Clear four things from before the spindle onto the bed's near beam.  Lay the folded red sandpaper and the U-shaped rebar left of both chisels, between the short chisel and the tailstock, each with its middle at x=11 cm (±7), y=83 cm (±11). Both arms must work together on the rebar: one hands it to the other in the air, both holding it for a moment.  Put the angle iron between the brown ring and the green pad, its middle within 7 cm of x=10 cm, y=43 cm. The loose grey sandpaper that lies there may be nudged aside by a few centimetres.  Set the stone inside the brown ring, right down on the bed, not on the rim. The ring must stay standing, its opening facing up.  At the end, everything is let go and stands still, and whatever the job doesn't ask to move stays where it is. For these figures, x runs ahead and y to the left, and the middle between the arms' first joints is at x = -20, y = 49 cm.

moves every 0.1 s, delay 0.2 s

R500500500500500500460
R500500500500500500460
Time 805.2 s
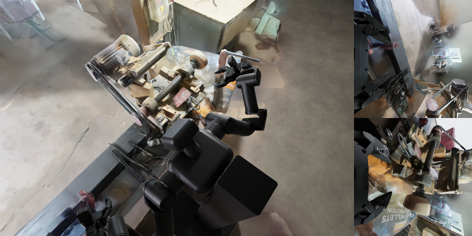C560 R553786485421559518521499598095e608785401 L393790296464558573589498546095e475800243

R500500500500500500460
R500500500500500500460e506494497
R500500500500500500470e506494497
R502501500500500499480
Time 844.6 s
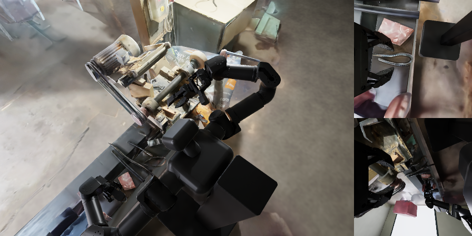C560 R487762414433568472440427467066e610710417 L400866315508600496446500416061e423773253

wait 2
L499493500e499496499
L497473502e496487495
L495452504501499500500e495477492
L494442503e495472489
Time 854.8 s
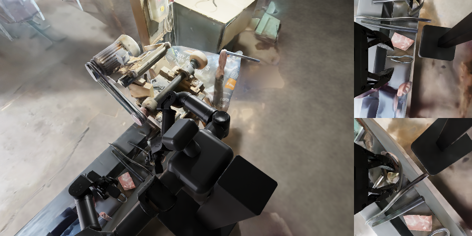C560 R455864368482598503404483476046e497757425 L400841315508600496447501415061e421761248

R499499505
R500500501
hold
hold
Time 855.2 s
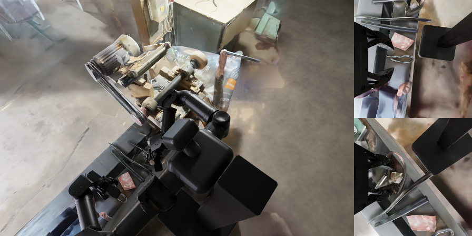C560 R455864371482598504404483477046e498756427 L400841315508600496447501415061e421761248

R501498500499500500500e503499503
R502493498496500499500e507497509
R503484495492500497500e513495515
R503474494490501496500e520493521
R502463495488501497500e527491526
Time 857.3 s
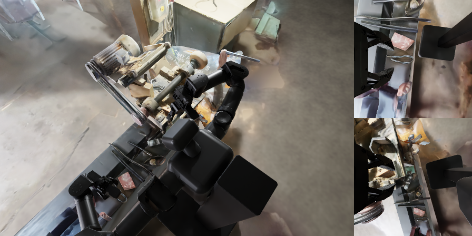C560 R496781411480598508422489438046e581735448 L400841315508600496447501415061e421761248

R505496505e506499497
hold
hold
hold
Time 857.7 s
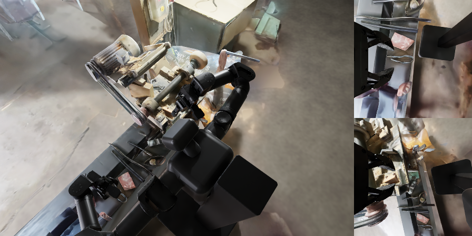C560 R499779415479597514422492438046e587734445 L400841315508600496447501415061e421761248

hold
R498501508501501502500e505501497
R496502533503505506500e522502488
R501505562506510508500e538499476
R517508581511513505500e545493468
R532511577512511500500e539485467
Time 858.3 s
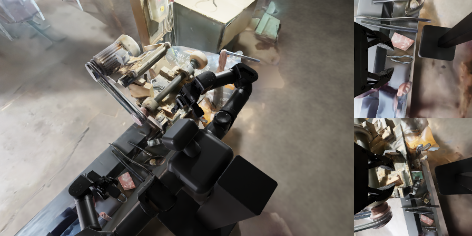C560 R497780428472594521420489441046e594733440 L400841315508600496447501415061e421761248

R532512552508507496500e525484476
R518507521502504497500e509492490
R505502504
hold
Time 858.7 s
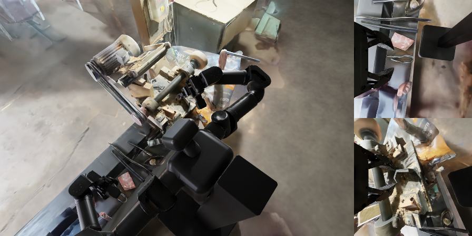C560 R507783450476590536414497448046e605730431 L400841315508600496447501415062e421761248

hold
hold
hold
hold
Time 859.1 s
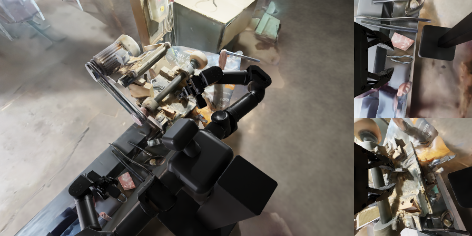C560 R507783450476590535414497449046e606730431 L400841315508600496447501415062e421761248

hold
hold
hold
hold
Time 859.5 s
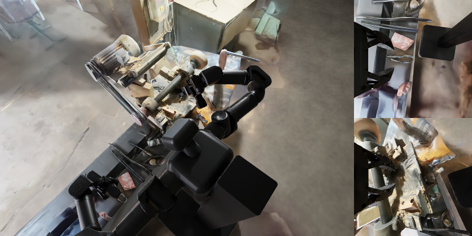C560 R507783450476590535414497449046e606730431 L400841315508600496447501415062e421761248

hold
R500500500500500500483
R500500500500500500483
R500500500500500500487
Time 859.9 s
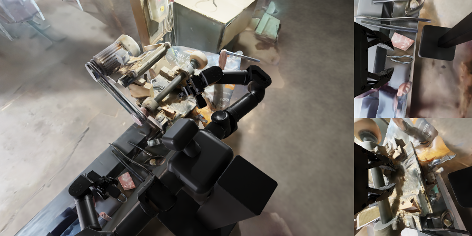C560 R507783450476590535414497449042e606730431 L400841315508600496447501415062e421761248

R500500500500500500495
hold
hold
hold
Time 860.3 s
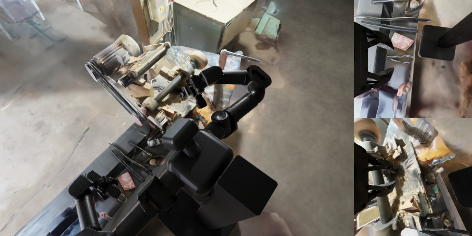C560 R507783450476590535414497449030e606730431 L400841315508600496447501415062e421761248

R500502512502500500500e500502501
R504508537505501501500e502506499
R510515553507502500500e503510498
R513515545506502499500e503509498
R506507519e501504499
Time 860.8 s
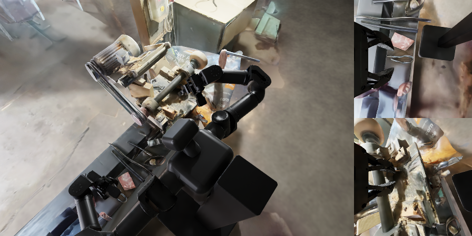C560 R509786463476588541414500449030e606732430 L400841315508600496447501415062e421761248

R501500504
hold
hold
hold
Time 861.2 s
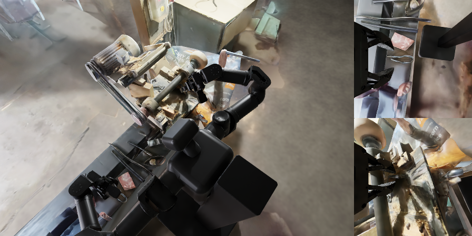C560 R511788468477587543414502450030e607734430 L400841315508600496447501415062e421761248

R497506505499499500500e498502502
R494520513498497501500e495506506
R495524513498496500500e495507506
R499513506e497504504
R499503501
hold
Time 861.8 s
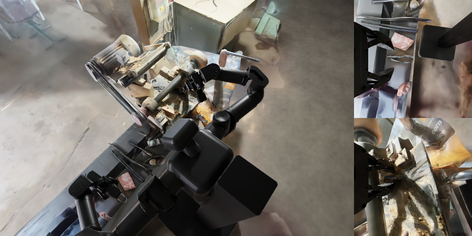C560 R509795472475588541416500446030e605735432 L400841315508600496447501415062e421761248

hold
hold
R499500500500500500470
R499500500500500500470
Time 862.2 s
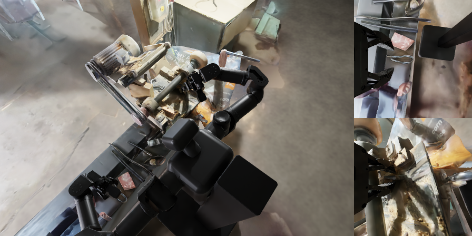C560 R509795472475588541416500446030e605735432 L400841315508600496447501415062e421761248

R500500500500500500481
R500500500500500500488
R500500500500500500488
R500500500500500500488
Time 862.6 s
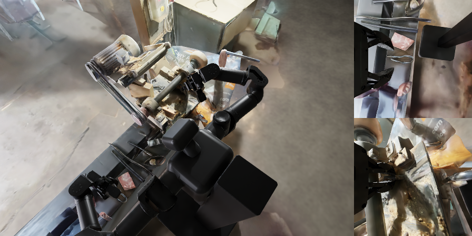C560 R509795472475588541416500446013e607735430 L400841315508600496447501415062e421761248

R508496490500499499490e507499493
R525488467500495497490e522496476
R537483451501493496490e532495462
R532485461503495497490e527497466
R515492484502499499490e512500483
R504497499
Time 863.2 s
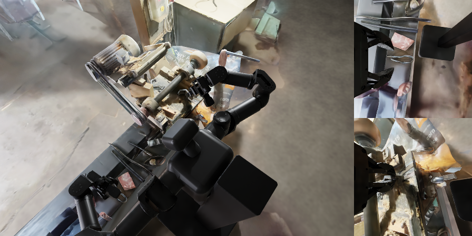C560 R520791456476589538421505439013e613734423 L400841315508600496447501415062e421761248

R500499502
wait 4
R468484481499492508490e494502509
R409448430496475525490e479504528
R428456440498479520490e482503523
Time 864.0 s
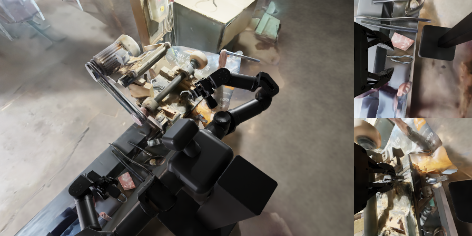C560 R516788453471588537422501437013e614734422 L400841315508600496447501415062e421761248

R436447420499475520490e476499527
R442447411496474520490e474496527
R472470446500483510490e483497516
R495492489501496502490
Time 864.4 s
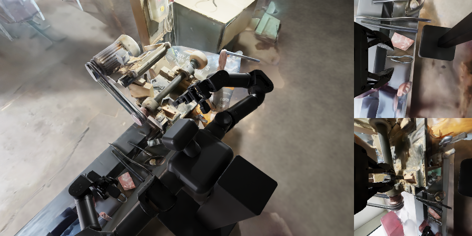C560 R486766418434574513454474415013e607735430 L400841315508600496447501415062e421761248

hold
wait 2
R496504495498499499490e495500505
R487516482493497497490e483499515
R477532465486494494490e467500526
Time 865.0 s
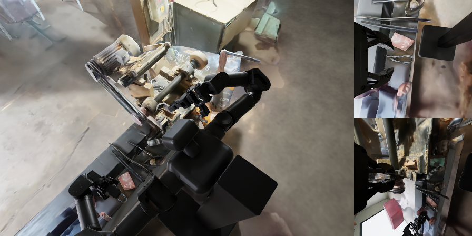C560 R484765415433573510458473413013e601735435 L400841315508600496447501415062e421761248

R475548446481491490490e451502534
R479558433480491487490e440505535
R489565424480491484490e433510531
R502566420482490482490e432514524
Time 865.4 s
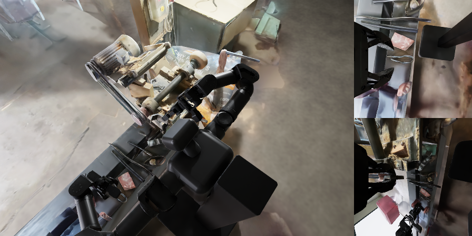C560 R473781397441580488460458418013e585736445 L400841315508600496447501415062e421761248

R511559429486491483490e438515516
R516546443490493486490e451513509
R514529463494496491490e470509504
R508512482497498497490e488504501
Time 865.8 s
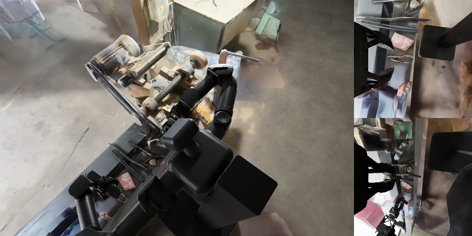C560 R475804370462586466457451424013e564740452 L400841315508600496447501415062e421761248

R504503494
R502500498
hold
R501500498
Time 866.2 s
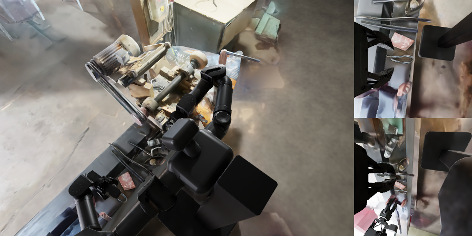C560 R477807366465586463457450425013e558741453 L400841315508600496447501415062e421761248

R501500498
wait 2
R499505502501500499490e495501500
R494519507504502498490e486503501
R488538515509506496490e473507500
R488554520512507494490e462511499
R491566522515506493490e454514496
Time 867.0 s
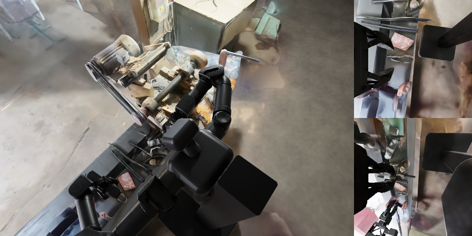C560 R473814370465589471453456423013e552743453 L400841315508600496447501415062e421761248

R495572526519506494490e449516492
R501572526521504496490e448517488
R506566525521501498490e450517484
R508555523520499500490e454516481
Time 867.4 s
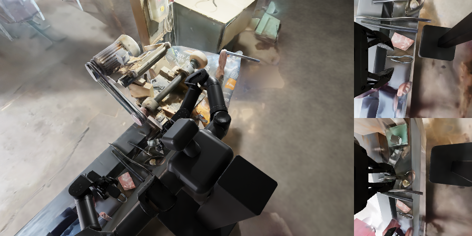C560 R469841382467595499443480420013e534749450 L400841315508600496447501415062e421761248

R507543520518497502490e459514480
R505531515515496504490e466512481
R504521511511496504490e475509484
R503512505506497502490e485505490
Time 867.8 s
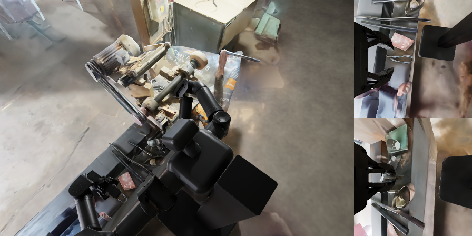C560 R470859392463590523445498417013e518754443 L400841315508600496447501415062e421761248

R502505502e494502496
hold
hold
hold
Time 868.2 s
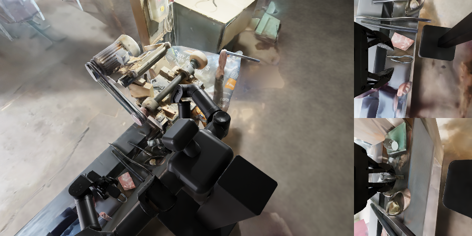C560 R471862393460588526447501415013e513756440 L400841315508600496447501415062e421761248

hold
R499500501500500500518
R500500501500500500518
R500500501500500500515
R500500501500500499506
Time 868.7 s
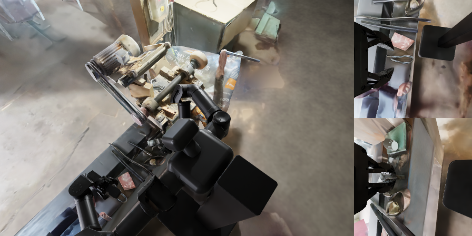C560 R471862393460588526447502415024e513756440 L400841315508600496447501415062e421761248

hold
hold
hold
hold
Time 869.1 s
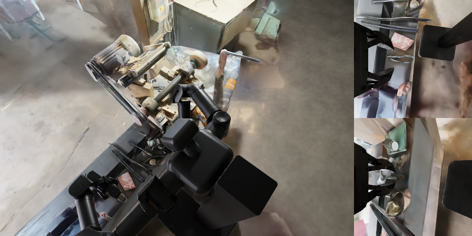C560 R471862393461588527447502415029e513754440 L400841315508600496447501415062e421761248

R501484499e501490503
R504453496e504470508
R504444494e505465508
R500468497e503480504
R499491500
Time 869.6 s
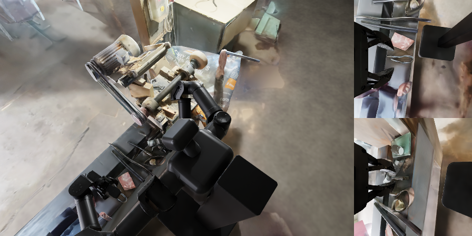C560 R472848391461588526447502415029e514749442 L400841315508600496447501415062e421761248

hold
hold
hold
hold
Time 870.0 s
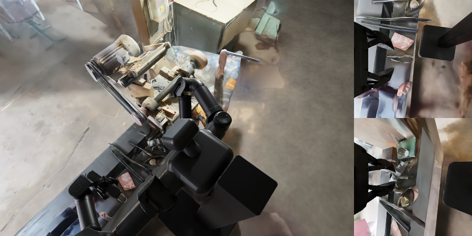C560 R472846392461588526447502415029e515745443 L400841315508600496447501415062e421761248

hold
hold
hold
hold
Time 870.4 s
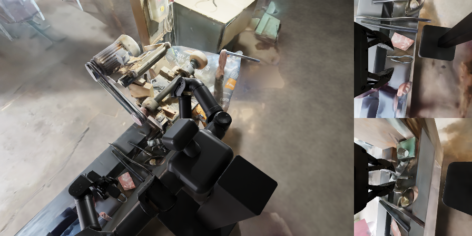C560 R472846392461588526447502415029e515745443 L400841315508600496447501415062e421761248

hold
hold
hold
hold
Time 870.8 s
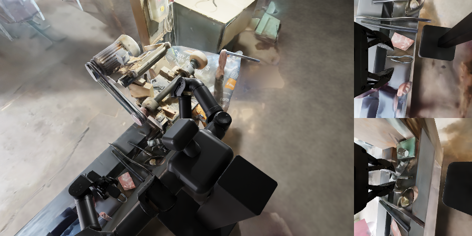C560 R472846392461588526447502415029e515745443 L400841315508600496447501415062e421761248

hold
hold
hold
hold
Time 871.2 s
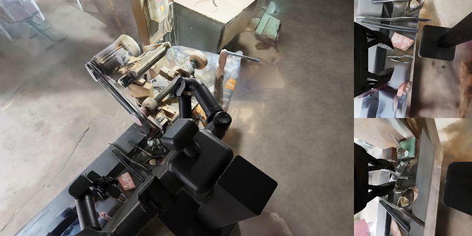C560 R472846392461588526447502415029e515745443 L400841315508600496447501415062e421761248

done
